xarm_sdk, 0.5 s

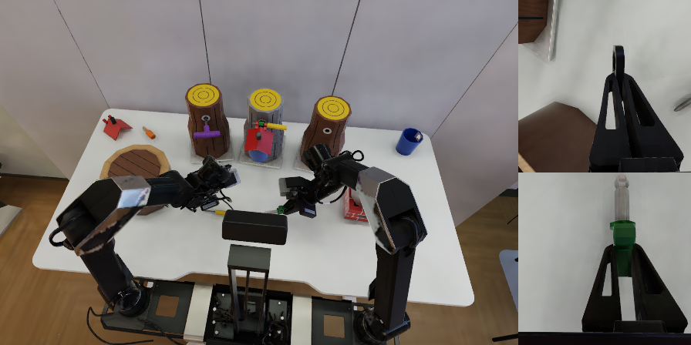R 261 -74 60, -15 58 -80, 98 20 -4, 14. L 307 161 63, 61 1 -80, -70 -46 -54, 6. Camera -154 -17 865, 55 4 -83, 10 -99 3
right.set_servo_cartesian([260.7, -73.6, 60.2, -177.4, -36.9, 100.0])
right.set_gripper_position(119)
left.set_servo_cartesian([307.3, 160.7, 62.6, -145.7, -15.6, -67.2])
left.set_gripper_position(49)

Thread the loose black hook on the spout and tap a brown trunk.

right.set_servo_cartesian([260.6, -73.7, 60.0, -177.4, -36.8, 100.0])
right.set_gripper_position(0)
left.set_servo_cartesian([308.6, 159.8, 65.8, -145.5, -16.1, -67.2])
left.set_gripper_position(0)
